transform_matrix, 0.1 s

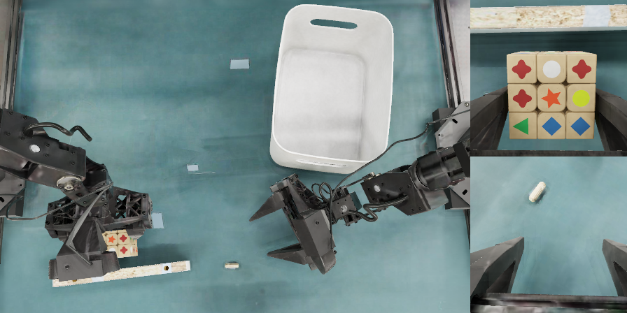R -135 -49 44, -30 82 -49, 88 43 19, 61. L -133 198 72, -38 -3 -92, -8 100 1, 56. Camera -169 -9 810, 22 1 -97, -2 -100 -1
right matrix: -0.364 0.881 -0.301 -0.135 0.375 0.435 0.819 -0.049 0.852 0.185 -0.489 0.044; gripper: 0.061
left matrix: -0.921 -0.084 -0.381 -0.133 -0.081 0.996 -0.026 0.198 0.382 0.007 -0.924 0.072; gripper: 0.056

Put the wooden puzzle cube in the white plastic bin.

right matrix: -0.364 0.881 -0.302 -0.136 0.375 0.435 0.819 -0.049 0.853 0.185 -0.488 0.045
left matrix: -0.921 -0.074 -0.383 -0.133 -0.070 0.997 -0.026 0.196 0.384 0.003 -0.923 0.096; gripper: 0.040
